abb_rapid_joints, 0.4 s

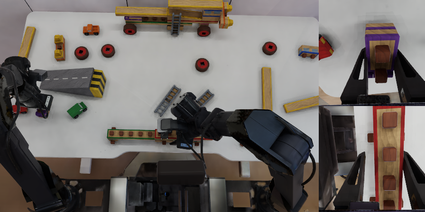R joints 50 118 -51 2 19 -35, 197 -15 55, -1 47 -88, 100 -2 -3, 47. L joints 19 121 -64 32 -1 26, 297 432 44, -1 0 -100, -14 -99 0, 31. Camera -1 33 954, 32 0 -95, 0 -100 0
T_ROB_R: MoveAbsJ [50.0,117.8,-51.5,2.0,18.7,-34.9], vmax, fine, tool0;
T_ROB_R: g_MoveTo 46.7;
T_ROB_L: MoveAbsJ [18.8,121.1,-63.6,31.5,-0.6,26.3], vmax, fine, tool0;
T_ROB_L: g_MoveTo 31.0;

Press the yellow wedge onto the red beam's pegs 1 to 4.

T_ROB_R: MoveAbsJ [47.2,110.0,-55.8,13.3,17.5,-38.7], vmax, fine, tool0;
T_ROB_R: g_MoveTo 47.1;
T_ROB_L: MoveAbsJ [13.0,114.6,-61.3,35.3,-0.6,30.9], vmax, fine, tool0;
T_ROB_L: g_MoveTo 0.0;
